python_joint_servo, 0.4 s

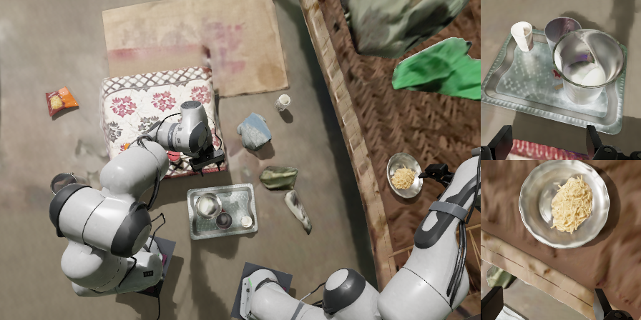R joints -17 15 -16 -69 4 83 -1, 536 -579 592, 0 0 -100, -52 -85 0, 85. L joints 23 21 -33 -126 -18 117 144, 410 101 204, -48 -38 -79, -60 80 -1, 71. Camera 289 115 1386, 17 -10 -98, 28 -95 15
right.servo_j([-0.295, 0.258, -0.281, -1.201, 0.074, 1.447, -0.023])
right.gripper.move(0.085)
left.servo_j([0.400, 0.373, -0.573, -2.196, -0.318, 2.036, 2.515])
left.gripper.move(0.071)

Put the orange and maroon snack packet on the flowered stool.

right.gripper.move(0.086)
left.servo_j([0.473, 0.244, -0.508, -2.253, -0.350, 2.051, 2.432])
left.gripper.move(0.070)
